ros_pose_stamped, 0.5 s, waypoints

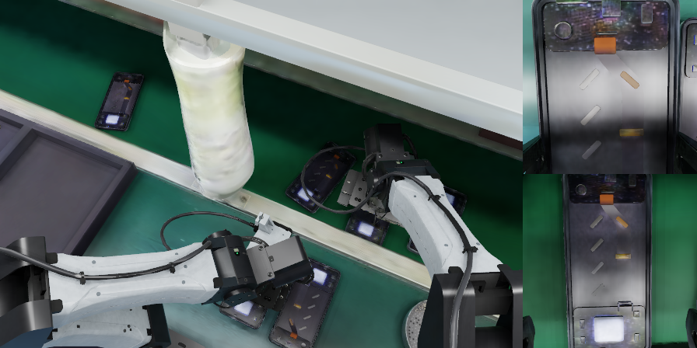R 405 -52 66, 33 -2 -94, 1 -100 3, 96. L 179 101 59, 33 2 -95, 0 -100 -2, 80. Camera -17 3 825, 45 21 -87, 42 -91 0
right_pose: {position: {x: 0.4049, y: -0.0517, z: 0.0658}, orientation: {x: 0.986, y: 0.009, z: 0.168, w: 0.014}}
right_gripper: {position: 0.0961}
left_pose: {position: {x: 0.1793, y: 0.1007, z: 0.0592}, orientation: {x: -0.986, y: 0.001, z: -0.166, w: 0.008}}
left_gripper: {position: 0.0797}

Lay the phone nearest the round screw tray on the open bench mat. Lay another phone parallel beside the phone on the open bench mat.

right_pose: {position: {x: 0.4083, y: -0.0494, z: 0.0683}, orientation: {x: 0.986, y: 0.007, z: 0.168, w: 0.005}}
right_gripper: {position: 0.0981}
left_pose: {position: {x: 0.1791, y: 0.1009, z: 0.0589}, orientation: {x: -0.986, y: 0.001, z: -0.165, w: 0.008}}
left_gripper: {position: 0.0650}
